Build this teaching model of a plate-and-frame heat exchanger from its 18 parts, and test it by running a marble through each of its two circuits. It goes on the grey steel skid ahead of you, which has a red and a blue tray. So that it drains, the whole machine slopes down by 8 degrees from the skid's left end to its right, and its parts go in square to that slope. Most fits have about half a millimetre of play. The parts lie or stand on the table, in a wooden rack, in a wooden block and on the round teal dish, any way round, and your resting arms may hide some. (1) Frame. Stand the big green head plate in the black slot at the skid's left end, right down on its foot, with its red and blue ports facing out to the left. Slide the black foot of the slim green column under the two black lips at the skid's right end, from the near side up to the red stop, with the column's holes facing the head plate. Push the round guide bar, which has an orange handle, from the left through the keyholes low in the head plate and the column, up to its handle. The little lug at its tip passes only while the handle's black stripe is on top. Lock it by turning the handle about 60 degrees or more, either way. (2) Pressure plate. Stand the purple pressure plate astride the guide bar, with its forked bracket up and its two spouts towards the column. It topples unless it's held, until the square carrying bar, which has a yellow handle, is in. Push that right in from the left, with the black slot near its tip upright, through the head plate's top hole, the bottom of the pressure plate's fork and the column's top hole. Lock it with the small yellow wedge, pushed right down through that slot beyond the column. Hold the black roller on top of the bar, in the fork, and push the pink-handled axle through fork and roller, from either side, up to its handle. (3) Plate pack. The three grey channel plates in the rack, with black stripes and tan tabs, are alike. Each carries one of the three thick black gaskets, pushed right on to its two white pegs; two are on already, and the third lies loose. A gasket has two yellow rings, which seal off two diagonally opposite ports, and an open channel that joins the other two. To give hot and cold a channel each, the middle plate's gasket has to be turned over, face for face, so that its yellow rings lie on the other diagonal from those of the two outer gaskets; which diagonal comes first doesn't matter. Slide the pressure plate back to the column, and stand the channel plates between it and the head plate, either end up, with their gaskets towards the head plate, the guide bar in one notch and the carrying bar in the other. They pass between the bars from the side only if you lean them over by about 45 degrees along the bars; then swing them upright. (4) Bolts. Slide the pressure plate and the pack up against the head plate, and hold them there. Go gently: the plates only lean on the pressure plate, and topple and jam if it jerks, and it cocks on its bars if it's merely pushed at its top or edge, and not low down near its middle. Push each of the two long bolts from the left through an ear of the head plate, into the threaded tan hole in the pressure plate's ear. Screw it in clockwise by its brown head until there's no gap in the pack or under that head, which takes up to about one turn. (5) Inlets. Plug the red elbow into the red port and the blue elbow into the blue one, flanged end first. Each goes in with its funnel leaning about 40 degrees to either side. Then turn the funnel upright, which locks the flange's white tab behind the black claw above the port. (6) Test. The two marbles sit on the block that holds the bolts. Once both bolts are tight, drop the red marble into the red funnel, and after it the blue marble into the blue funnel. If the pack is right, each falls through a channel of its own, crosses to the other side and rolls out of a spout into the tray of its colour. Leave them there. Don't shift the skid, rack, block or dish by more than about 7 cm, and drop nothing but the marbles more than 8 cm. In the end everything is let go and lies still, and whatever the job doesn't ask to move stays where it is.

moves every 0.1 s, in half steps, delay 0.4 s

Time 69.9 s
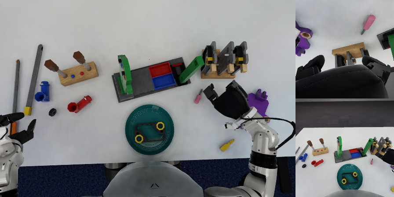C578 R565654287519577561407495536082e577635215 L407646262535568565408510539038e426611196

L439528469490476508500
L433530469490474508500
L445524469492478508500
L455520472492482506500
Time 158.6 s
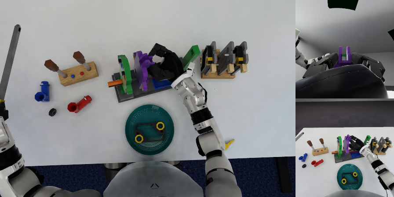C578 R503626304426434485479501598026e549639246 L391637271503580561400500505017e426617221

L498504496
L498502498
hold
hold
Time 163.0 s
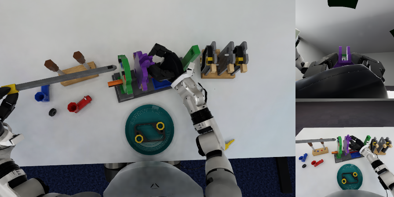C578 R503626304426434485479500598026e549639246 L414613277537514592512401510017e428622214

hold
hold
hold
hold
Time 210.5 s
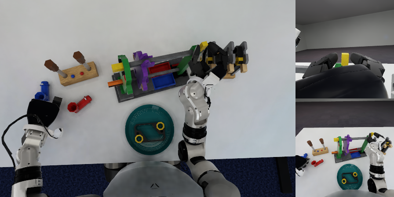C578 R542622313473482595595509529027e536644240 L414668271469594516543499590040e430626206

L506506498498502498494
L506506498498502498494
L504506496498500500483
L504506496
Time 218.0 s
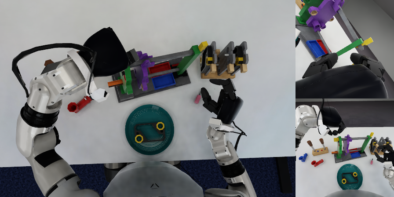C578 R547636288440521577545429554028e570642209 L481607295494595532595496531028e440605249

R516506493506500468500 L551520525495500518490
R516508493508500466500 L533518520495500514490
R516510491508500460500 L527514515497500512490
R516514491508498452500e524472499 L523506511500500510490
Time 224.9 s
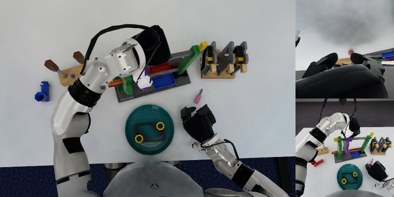C578 R547665272535566567411500546028e581628211 L500619303480594527596513525028e457604258

hold
R498502506
R497502512
R495508524
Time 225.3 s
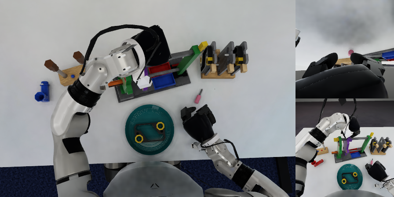C578 R547665272535566567411500546028e581628211 L500619303480594528596513525028e457604258

R494512532
R495510524
R499514520498498500500
R499514520
R499514522e497502526
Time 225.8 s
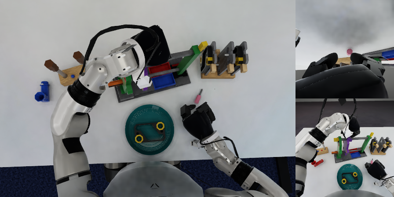C578 R547665275535565567411500546028e580629213 L500619303480594528596513525028e457604258

R501514516e499500524
R504516510
R506516508
R502510510
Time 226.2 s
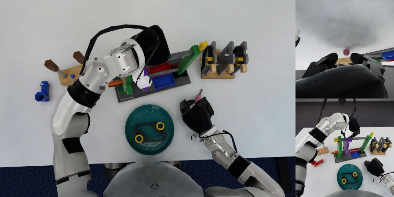C578 R546667280534565568411500546028e579631215 L500619303480594528596512525028e457604258

R500508510500500500496
R500510510
R500506508500498500485
R498504504500498502486
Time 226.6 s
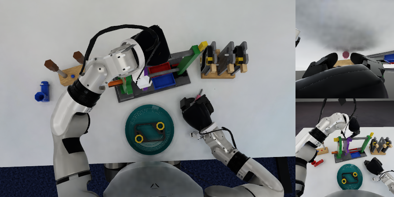C578 R547669282535566567411500546028e579631218 L500619303480594528596512525028e457604258

R496500502500500502483e501494512
R498500502500500500488e501494512
R500500500500500500495
R500502500498500500495
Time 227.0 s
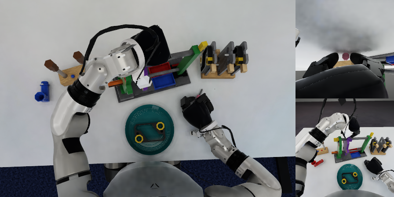C578 R548670283535565567411500546022e578632219 L500619303480594528596512525028e457604258

R500500502500500500495
R500500502500500500490
hold
hold
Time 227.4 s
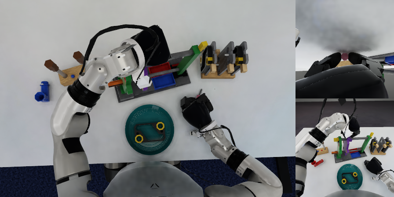C578 R548670283534565567411500545014e579631220 L500619303480594528596512525028e457604258

hold
hold
hold
hold
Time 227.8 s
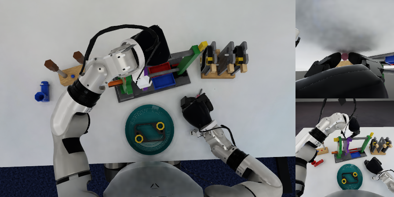C578 R548670283534566567411500545014e579631220 L500619303480594528596512525028e457604258

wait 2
R500490500
R500480500
R496456500
R494438500 L500500498
R488424501501500512490
R480422501501502520490 L498500498
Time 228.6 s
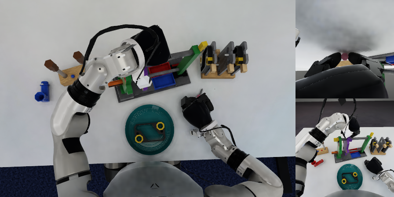C578 R548670283535565567411501545014e579630220 L500619303480594528596512525028e457604258

R470424501502502532490
R466424502504502540490
R466428504506502546490
R468432504508502546490
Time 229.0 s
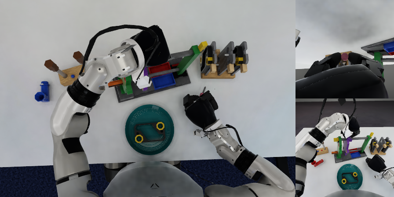C578 R547658283533567567411497546014e582624220 L500619303480594528596512526028e457604258

R470440505508502546490
R474446505508500546490
R476452503510498549490
R478456503510498549490
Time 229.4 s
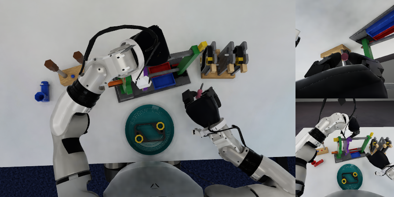C578 R542647283516572567416475547014e583622220 L499619303480594528596513526028e457604258

R478460505510498549490
R480464505510496547490
R482470505512494545490
R484474503512494545490
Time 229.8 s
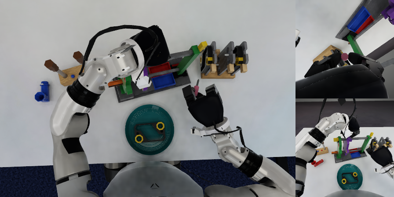C578 R538640284499572570425454546014e583623220 L499619303480594528596513526028e457604258

R484478505512492545490
R484482505512492545490
R482484503512490545490
R482486501512490543490
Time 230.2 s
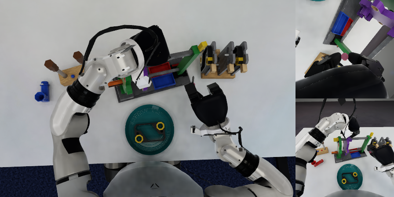C578 R534634285475563573442429541014e581627219 L499619303480594528596513526028e457604258

R482488501512488543490
R480490501512488543490
R476490499512486543490
R474488499512486543490
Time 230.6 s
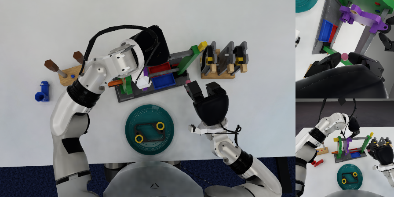C578 R531632286458551575460415535014e578632219 L499619303480594528596513526028e457604258

R470486497514484543490
R466488494514482543490
R460486492514482543490
R456484490512480541490
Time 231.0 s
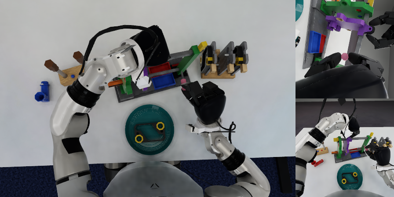C578 R528630286442533575482405527014e574637220 L499619303480594528596513526028e457604258

R451478488514478541490e465518526
R451476488514480539490
R462484490509484526490
R469488488505488520490
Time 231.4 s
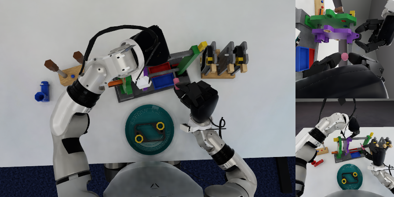C578 R522628286430510571505402518014e568642222 L499619303480594528596513526028e457604258

R471484489507488516490
R468482490507488516490
R472484491507490514490
R476488491505492512490
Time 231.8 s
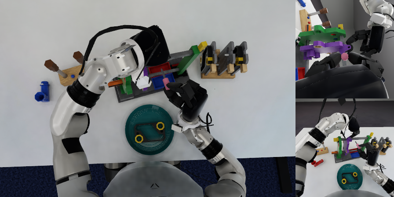C578 R515624284423490563523404513014e562645227 L499619303480594528596513526028e457604258

R482490491504494508490
R484490493504494508490
R482488491504492508490
R480486491506492508490e476510499
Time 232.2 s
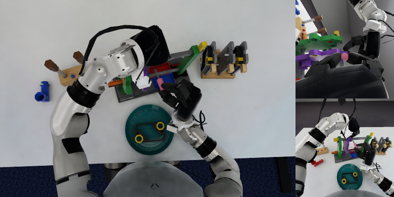C578 R511622284422482560530405511014e559646228 L499619303480594528596513526028e457604258

R480486491506492508490e476512497
R486490493506496504490
R492494496
R494494494
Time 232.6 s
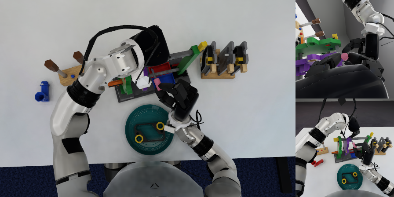C578 R509621283421478558534407511014e557647229 L499619303480594528596513526028e457604258

R494494494
R494494494
R494494494
R494496494
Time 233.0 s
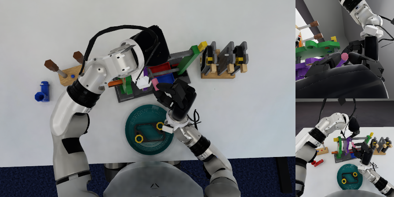C578 R508621283421476556536407510014e555648229 L499619303480594528596513526028e457604258

R496496496
R498498498
hold
hold
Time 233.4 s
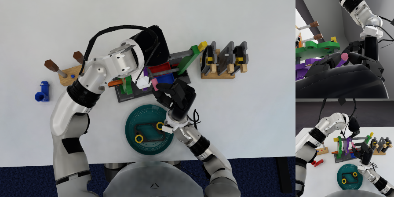C578 R507620283421475556536407510014e555648229 L499619303480594528596513526028e457604258

hold
hold
R498500500500500496490
R498500502500502490490
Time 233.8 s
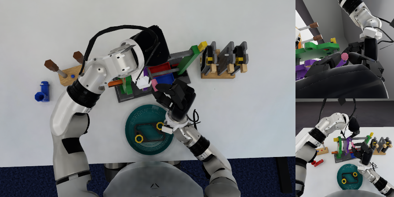C578 R507620282420475555536407510014e555648229 L499619303480594528596513526028e457604258

R498498504503506480490
R500498506507508472490
R500496506510510464490
R498496506510512462490
R498494508510514460490
R498494508510514460490
R500496508510512460490
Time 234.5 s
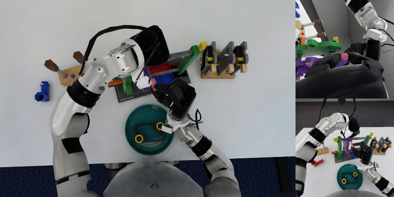C578 R506620283419484557524403507014e557647229 L499619303480594528596513526028e457604258

R500496508510512460490
R500496508508510466490
R500496506507510472490
R502498504505508484490
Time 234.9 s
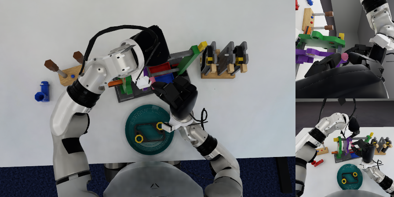C578 R506620284421500562501400501014e560645230 L499619303480594528596513526028e457604258

R502498504504506490490
R504498504
R504498502
R504496502
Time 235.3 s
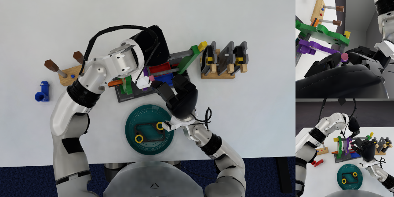C578 R505620284425512565482402497014e562643232 L499619303480594528596513526028e457604258

R504496502
R502498502
hold
hold
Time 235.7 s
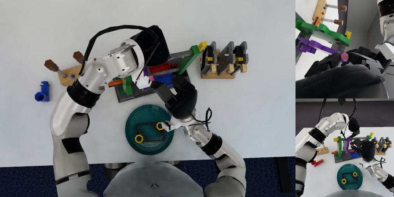C578 R505620284426513566479402496014e563642232 L499619303480594528596513526028e457604258

R502498504
R502500504
R502500506
R504504508
R504502510
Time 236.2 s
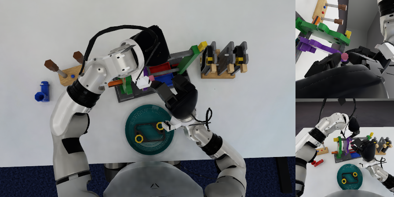C578 R505619285427513566478402496014e563642232 L499619303480594528596513526028e457604258

R504502510
R502502508
R500502510
R500502510
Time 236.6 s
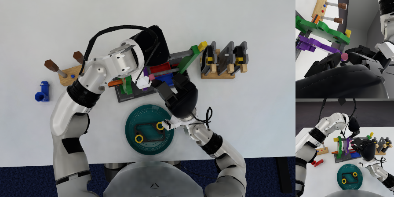C578 R505619285427513567478403495014e563642232 L499619303480594528596513526028e457604258

R498502510
R500502510
R498500510
R497500512
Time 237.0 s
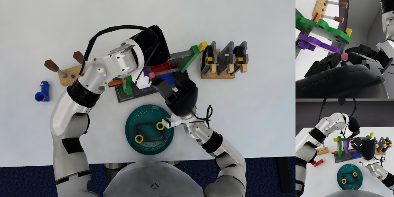C578 R505619287427514567477403495014e563642233 L499619303480594528596513526028e457604258

R497500512
R497500512
R497500514
R497500516
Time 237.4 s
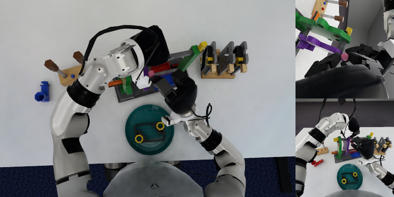C578 R505620288427514567477403495014e562642235 L499619303480594528596513526028e457604258

R500500500500500500490
R500500500
hold
hold
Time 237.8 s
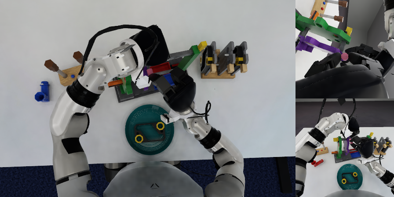C578 R504619290427514567477403495014e561641236 L499619303480594528596513526028e456604258

hold
hold
R500500502
R498502506
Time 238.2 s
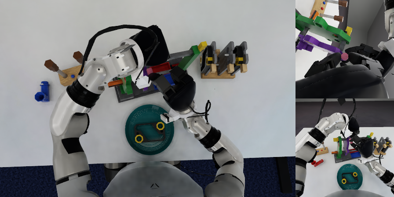C578 R504619290427514567477403495014e561641236 L499619303480594528596513526028e456604258

R498502508
R498502508
R498502508
R498500510
R498500510
R500502510
R500502510
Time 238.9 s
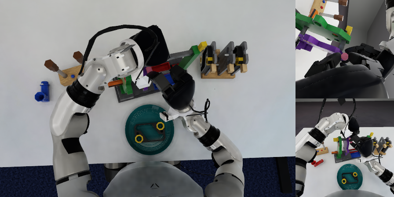C578 R503619291427513567477403494014e560641237 L499619303480594528596513526028e456604258

R498502510
R500500500500500500490
R500500500
hold
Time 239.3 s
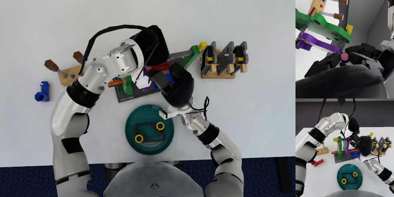C578 R503619293427513567477403494014e560641238 L499619303480594527596513526028e456604258

hold
hold
L502500500500500500522
L502500500500500500522
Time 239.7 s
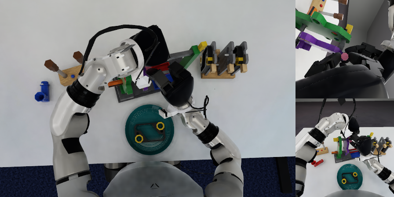C578 R503619293427513567477403494014e559640239 L499619303480594527596513526028e456604258

L502500500500500500515
L502492504502500498511
L502492504502500498509
L502492502502500498507
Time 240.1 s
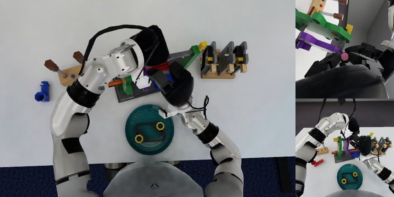C578 R503619293427513567477403494014e559640239 L499620303479594526596515526033e457604258

L502494500502500498506
L502494500502500498506
L502494500502500498506
L500496500502500500505
